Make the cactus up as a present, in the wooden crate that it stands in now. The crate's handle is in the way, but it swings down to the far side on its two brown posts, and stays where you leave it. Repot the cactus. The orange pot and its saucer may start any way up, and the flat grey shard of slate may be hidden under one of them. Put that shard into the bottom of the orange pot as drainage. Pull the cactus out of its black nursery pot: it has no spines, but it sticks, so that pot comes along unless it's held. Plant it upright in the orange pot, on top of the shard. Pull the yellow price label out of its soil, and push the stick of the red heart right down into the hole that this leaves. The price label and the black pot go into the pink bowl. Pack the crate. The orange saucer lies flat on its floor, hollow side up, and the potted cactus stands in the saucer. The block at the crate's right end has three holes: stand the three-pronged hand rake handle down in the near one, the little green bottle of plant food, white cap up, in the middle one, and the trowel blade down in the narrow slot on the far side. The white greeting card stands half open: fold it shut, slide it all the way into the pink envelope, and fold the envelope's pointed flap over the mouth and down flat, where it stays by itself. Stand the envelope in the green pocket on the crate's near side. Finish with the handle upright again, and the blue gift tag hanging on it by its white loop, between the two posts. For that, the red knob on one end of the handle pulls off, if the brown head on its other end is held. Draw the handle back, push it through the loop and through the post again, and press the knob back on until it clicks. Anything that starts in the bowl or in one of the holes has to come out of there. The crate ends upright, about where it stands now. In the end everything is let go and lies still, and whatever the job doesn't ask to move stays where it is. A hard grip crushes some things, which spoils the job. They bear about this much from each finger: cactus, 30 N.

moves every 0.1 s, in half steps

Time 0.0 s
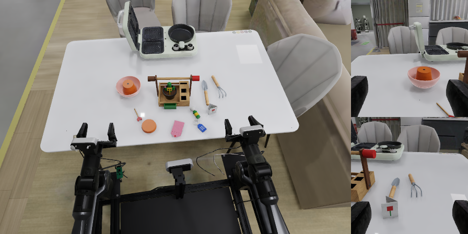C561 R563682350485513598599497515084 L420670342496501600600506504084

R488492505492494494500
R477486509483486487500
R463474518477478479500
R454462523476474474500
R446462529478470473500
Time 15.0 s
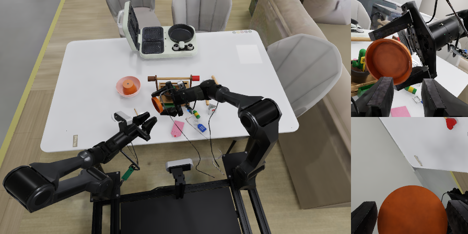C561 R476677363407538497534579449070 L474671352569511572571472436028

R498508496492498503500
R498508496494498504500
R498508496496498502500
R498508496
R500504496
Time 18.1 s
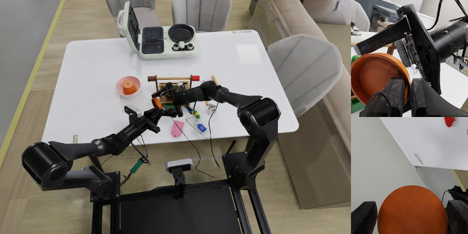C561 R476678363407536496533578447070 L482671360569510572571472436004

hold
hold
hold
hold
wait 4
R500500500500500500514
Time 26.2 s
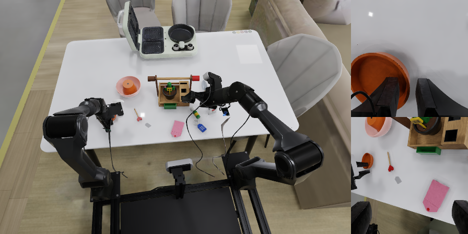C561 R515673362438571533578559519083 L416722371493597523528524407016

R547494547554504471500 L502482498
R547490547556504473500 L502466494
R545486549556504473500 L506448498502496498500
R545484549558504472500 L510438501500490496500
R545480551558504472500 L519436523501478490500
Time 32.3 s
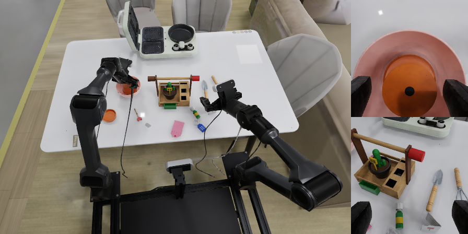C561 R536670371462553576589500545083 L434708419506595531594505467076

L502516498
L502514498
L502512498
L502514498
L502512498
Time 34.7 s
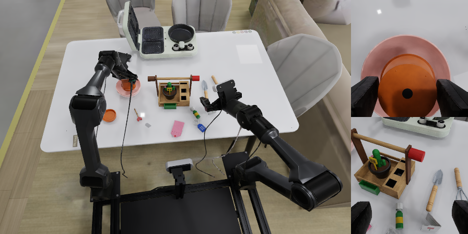C561 R536670371462553576589500545083 L435699419507595529594503467059

L496482500
L496482500
L496486500
L496490498
L498494500
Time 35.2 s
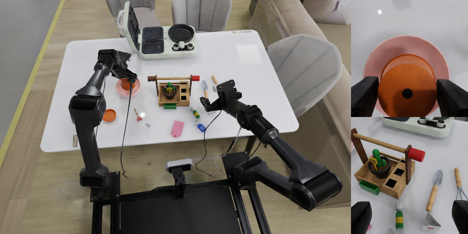C561 R536670371462553576589500545083 L434698419506595530594504467059

hold
hold
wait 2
R486502499490502507500 L500496498506490498490
R474506500479504515500 L500490498512480497490
R462510502469508522500 L502486496522470493490
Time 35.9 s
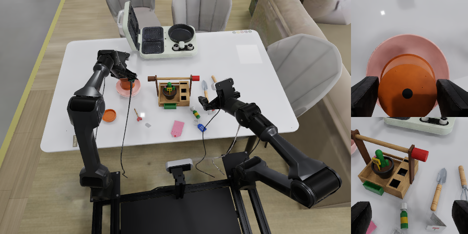C561 R534670371461555574590503544083 L434696418505595532596504472059

R456514501462510526500 L506484494529466490490
R450516499458512527500 L510484493531464486490
R450516497458512527500 L510482493533464484490
R450516497456512527500 L513480489535468482490
R450514495456512529500 L515480485535470480490
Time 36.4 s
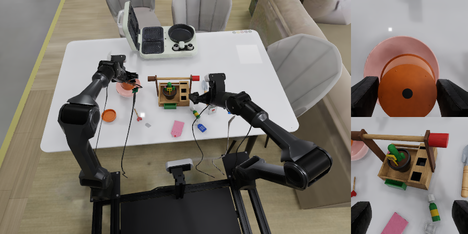C561 R523673372456567560590532531083 L435691413502586551600498500059

R450514493456512529500 L517480481536474476490
R448512493456512529500 L521480477536476472490
R448512491456510529500 L526480474536480468490
R449510489456510529500 L530480470536484466490
R449508487456510529500 L534482464534488464490
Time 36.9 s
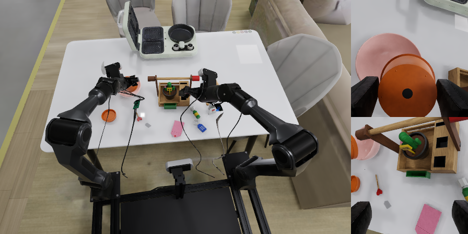C561 R511676373447572544583554512083 L438686403507572569596476516059

R447506485456510529500 L537484460534490462490
R447504485454510529500 L539486456533494460490
R447504483454508531500 L543486453531496458490
R447502481454508531500 L545486449527500456490
R449498481454508533500 L544488445525502451490
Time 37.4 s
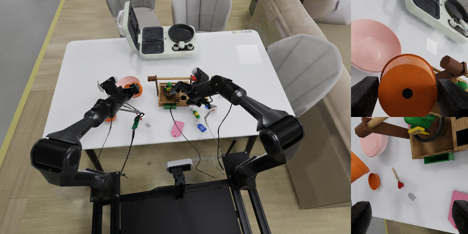C561 R500679373437572529572568488083 L444682390519556581584448516059

R449494481454508533500 L548494443521506449490
R447490479454508533500 L554500441519512453490
R447488477452506535500 L559510450515514457490
R446486473452506535500 L561518458515516459490
R444484470452504537500 L558522468512514463490
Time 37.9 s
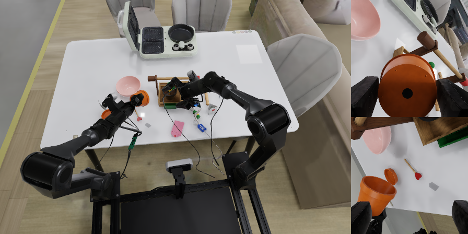C561 R489682375427566517557573461083 L453684377537540584566425507059

R444480470452504537500 L554522473512512463490
R460472467466500530500 L537518488508508474490
R462474466470498530500 L528516494507504480490
R462476464472496530500 L522514497507504482490
R460478461472494530500 L520514497507504484490
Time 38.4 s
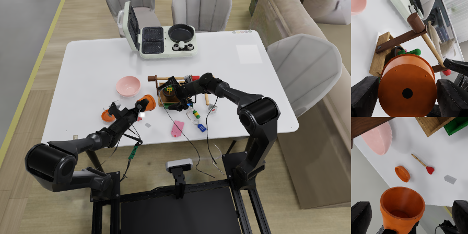C561 R482686377420559513543570443083 L460686373546531584554416501059

R466474460476492527500 L516512499505502488490
R471470458480490525500 L512510503504502492490
R473466456482490525500 L508508504504500494490
R473464454482488525500 L506508506
R473464452482488525500 L506508506
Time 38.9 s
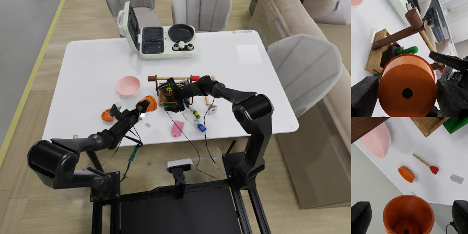C561 R479690379418555511536567435083 L461686372547529584551414500059

R475464452482488525500 L504508506
R475462450484488525500 L506508506
R479454451487486523500 L504504506
R481450451491484521500 L504498504
R483446451493484520500 L502496502
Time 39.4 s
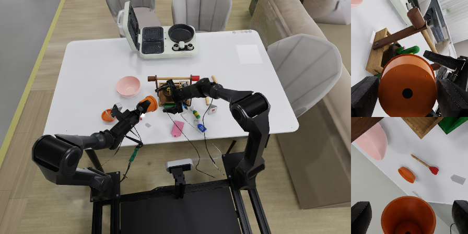C561 R478692379417554511533565431083 L462688373547528584551414500059

R485444451493484522500 L502496502
R485442451493484522500 L500498500
R485444451493484520500
R487448455495486518500
R490460463495486514500
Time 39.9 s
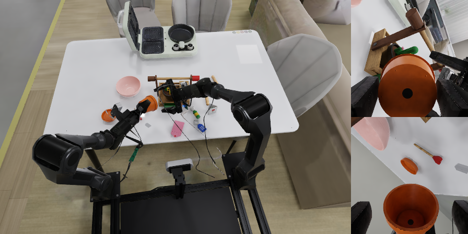C561 R477688376413549508531566431083 L462688373547527584550414499059

R492476471495488510500
R495488480496492506500
R497494488
R498496494
hold
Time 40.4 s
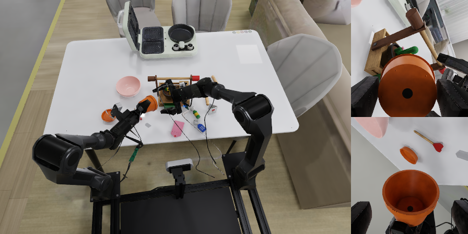C561 R476685373412547504532565431083 L462688373547527584550414499059

hold
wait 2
R484510503
R472518504500502500500
R465522508500504500500
R469524514500506498500
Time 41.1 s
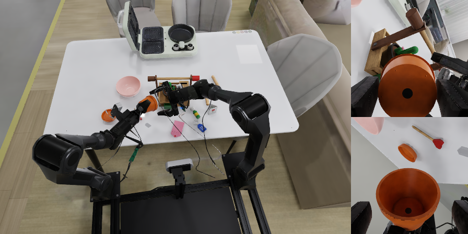C561 R472686371411546502532565431083 L462688373547527584550414499059

R479518517502506498500
R483514515502506498500
R483512515
R483512515
R483512513
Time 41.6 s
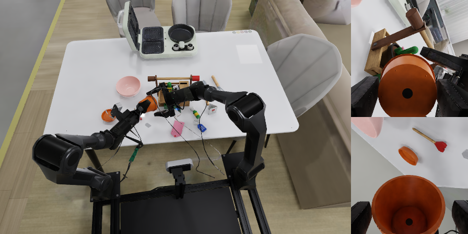C561 R468689372411546504531564430083 L462688373547527584550414499059

R483512513
R483510513
R489508513
R495506512
R497502510
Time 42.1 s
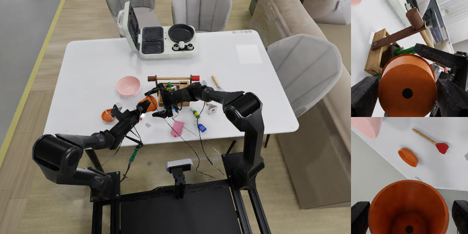C561 R466691372411546504530564429083 L462688373547527584550414499059

R497502510
R499502510504502498481
R499502510504502498481
R499504508502502498489
R500504506502502498489
R500504506502502498489
R502504506
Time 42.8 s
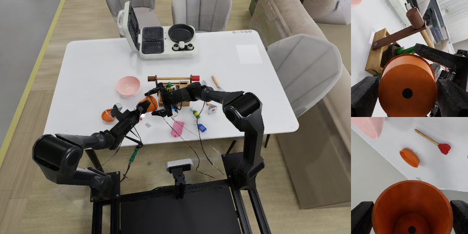C561 R466690373411546505530565430075 L462688373547527584551414499059

R502504506
R502504506
R502504504
R502504504
R502502504
R502502504
hold
L502498500500500498518
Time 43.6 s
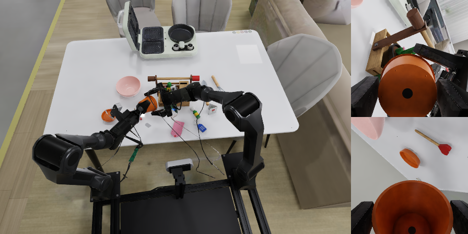C561 R465690373412546505530565430075 L462688373547527584551414499059

L502498500500500500518
L491494481500500500511
R499488490498496504490 L478488463
R499488488498496504490 L469488448
R499490490 L467494444
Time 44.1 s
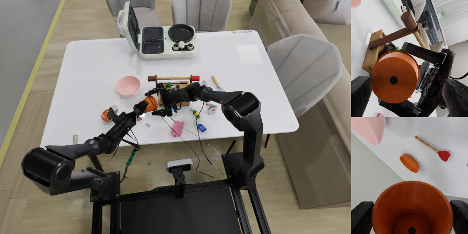C561 R465692374413548507530565431075 L460684369548524585548412498075

R509508487503496492490 L476508460494502506500
R517528485507496480490 L485520479492500507500
R531546488514498467490 L493526492492500507500
R540558495519500459490 L492526496492498507500
R544556501525500459490 L492524497494498506500
